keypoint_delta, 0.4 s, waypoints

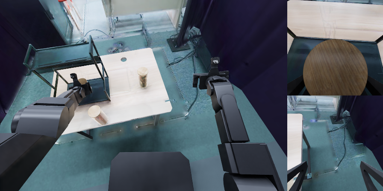R 295 511 384, 11 55 83, 99 -15 -3, 99. L -397 686 435, -19 66 73, 97 -2 26, 65. Base. Camera 775, -2 88 47, 100 2 0

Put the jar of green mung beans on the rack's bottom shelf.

R498501499500500500500500501 L495503512460499491539497512 B500500500
